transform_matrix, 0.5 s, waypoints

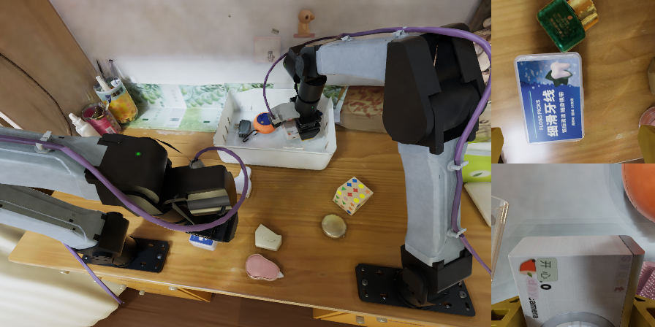R 401 -91 39, 12 7 -99, 92 36 14, 57. L 65 108 85, 20 -9 -98, -16 -98 6, 90. Camera -103 -35 543, 57 14 -81, 13 -99 -8
right matrix: -0.364 0.923 0.125 0.401 0.931 0.357 0.074 -0.091 0.024 0.143 -0.989 0.039; gripper: 0.057
left matrix: 0.967 -0.162 0.197 0.065 -0.146 -0.985 -0.093 0.108 0.209 0.061 -0.976 0.085; gripper: 0.090

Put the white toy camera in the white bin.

right matrix: -0.366 0.923 0.121 0.404 0.930 0.358 0.088 -0.089 0.038 0.145 -0.989 0.032; gripper: 0.016
left matrix: 0.970 -0.134 0.204 0.063 -0.131 -0.991 -0.030 0.124 0.206 0.002 -0.979 0.083
